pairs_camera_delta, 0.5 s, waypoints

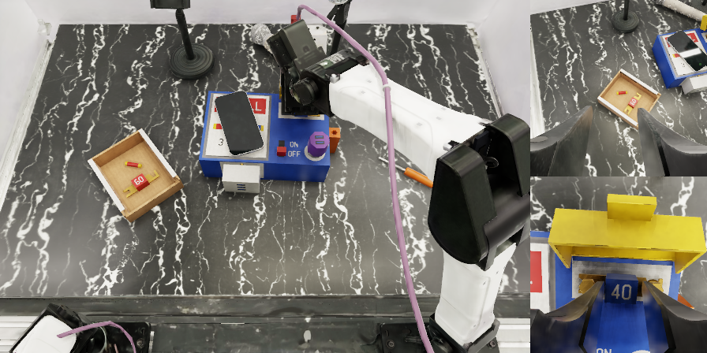R 76 -147 744, 3 -24 97, 100 -1 -3, 37. L -361 -54 395, 28 -69 67, 96 24 -15, 42. Camera 717, 0 -42 -91

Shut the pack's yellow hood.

R: position x=-1 y=-72 z=-49 rotation rx=+23.5 ry=-1.6 rz=+1.9 grip=+7 | L: position x=+0 y=+0 z=+0 grip=+1
